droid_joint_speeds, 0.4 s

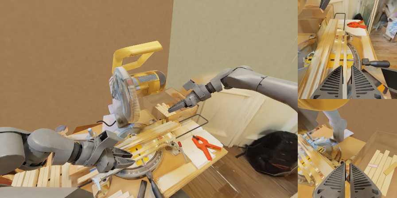R joints -4 -51 -71 -79 46 -33 58, 459 -81 175, 12 72 -69, 93 -32 -17, 12. L joints 137 74 -41 -146 -53 37 -17, 174 123 117, 35 -58 -73, -85 -52 1, 25. Base. Camera -123 32 636, 83 3 -55, 3 -100 0

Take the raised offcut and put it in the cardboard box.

[0.25, 0.57, -0.15, 0.56, -0.28, -0.60, -0.41, 0.94, -0.26, -0.03, 0.28, 0.03, 0.07, 0.05, -0.01, 0.78, 0.000, 0.000, 0.000]
